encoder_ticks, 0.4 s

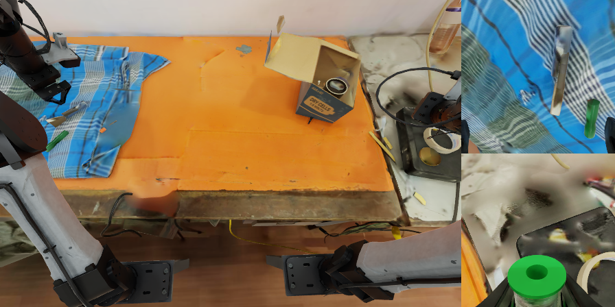R joints -40 102 62 -4 -4 -8, 371 -532 117, 60 -42 -68, -53 -85 6, 33. L joints 22 139 136 -75 -15 64, 461 464 124, 9 31 -95, -63 -72 -30, 98. Camera 57 3 567, 41 -3 -91, -4 -100 2
1589,3206,2756,2008,2004,1955,33,2301,3626,3597,1189,1876,2771,98

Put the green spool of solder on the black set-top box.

1573,3335,2794,2179,2043,2047,0,2301,3626,3597,1189,1876,2771,98
